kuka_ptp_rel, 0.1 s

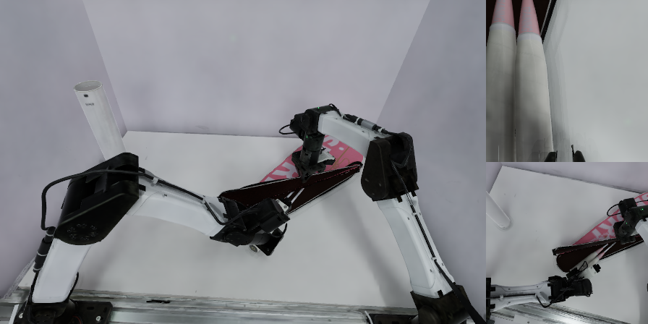R joints 24 145 134 -80 0 88, 440 -197 64, -1 -1 -100, 90 44 -1, 2. L joints -71 124 80 -11 -18 -22, 229 -76 49, 48 -43 -76, -68 -73 -3, 11. Camera -174 7 670, 75 1 -66, 3 -100 2

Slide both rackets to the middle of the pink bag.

R: GRIP(0.0)
L: PTP_REL {A1 -0.73, A2 0.78, A3 -1.23, A4 2.09, A5 -0.03, A6 -0.19}
L: GRIP(0.0)
